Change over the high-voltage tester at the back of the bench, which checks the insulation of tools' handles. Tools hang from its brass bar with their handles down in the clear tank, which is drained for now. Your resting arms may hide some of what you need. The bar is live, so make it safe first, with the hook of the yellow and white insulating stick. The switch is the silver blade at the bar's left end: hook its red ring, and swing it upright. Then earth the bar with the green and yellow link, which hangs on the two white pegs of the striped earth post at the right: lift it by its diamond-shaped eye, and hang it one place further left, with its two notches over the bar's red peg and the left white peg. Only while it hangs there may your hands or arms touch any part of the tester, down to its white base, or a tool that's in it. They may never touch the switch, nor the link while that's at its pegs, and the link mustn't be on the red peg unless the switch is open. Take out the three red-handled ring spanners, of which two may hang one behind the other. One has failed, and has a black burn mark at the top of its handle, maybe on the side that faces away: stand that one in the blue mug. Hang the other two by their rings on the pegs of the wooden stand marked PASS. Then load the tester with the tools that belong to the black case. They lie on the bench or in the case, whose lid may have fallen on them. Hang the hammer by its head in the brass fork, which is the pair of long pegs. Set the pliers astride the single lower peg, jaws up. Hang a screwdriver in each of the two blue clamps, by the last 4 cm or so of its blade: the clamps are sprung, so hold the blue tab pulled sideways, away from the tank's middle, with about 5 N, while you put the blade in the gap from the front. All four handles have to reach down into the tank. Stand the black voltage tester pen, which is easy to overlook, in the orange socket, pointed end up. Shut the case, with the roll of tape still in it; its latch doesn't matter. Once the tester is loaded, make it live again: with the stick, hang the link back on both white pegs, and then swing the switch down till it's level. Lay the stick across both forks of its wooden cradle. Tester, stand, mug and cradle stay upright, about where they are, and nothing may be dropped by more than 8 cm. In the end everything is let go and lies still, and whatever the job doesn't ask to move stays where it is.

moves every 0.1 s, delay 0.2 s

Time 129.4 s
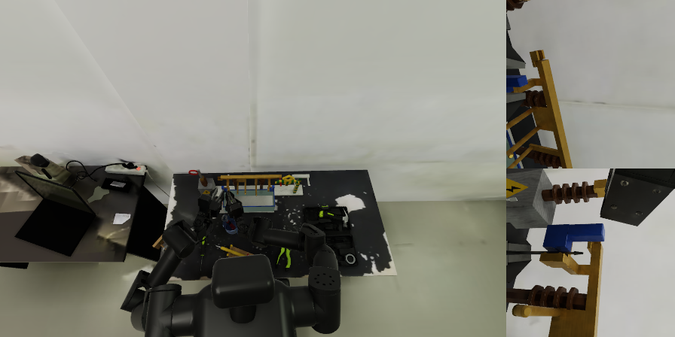C562 R467786366461513591592500539008e565749288 L461762357529536588594505467022e396753242

R520493458500500500505 L489521490500510524500
R530494452497500499500 L490521488499511524500
R535491456496501498500 L491519486499512523500
R542486465496501498500e548489479 L491517483499513523500
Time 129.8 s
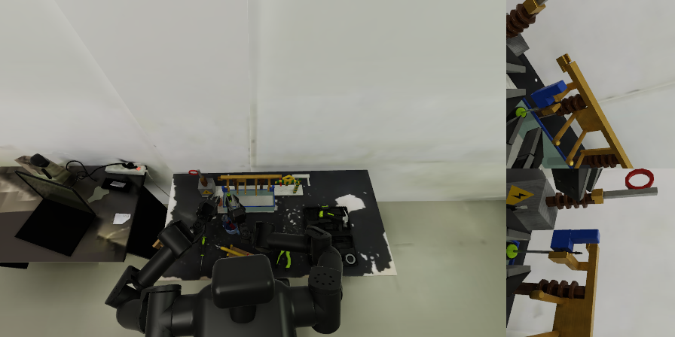C562 R474783354462514591592500539026e574747285 L455771353527547584581536454017e386745245

R544485470495501498500e549486477 L492517481499513523500
R551483483495502498500 L493516479499513523500
R552480492495502499500 L494516477498514522500
R555479499495502498500 L494516477498515521500
